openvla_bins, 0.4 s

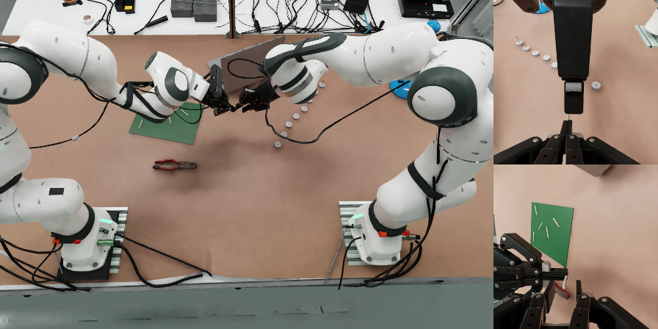R -20 -217 1073, -72 30 63, 70 29 65, 32. L -55 -216 1094, 70 29 65, 1 91 -42, 2. Camera 1076, 2 -40 -91

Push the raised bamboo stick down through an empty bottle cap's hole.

128 128 128 128 128 128 92 128 128 128 128 128 128 0
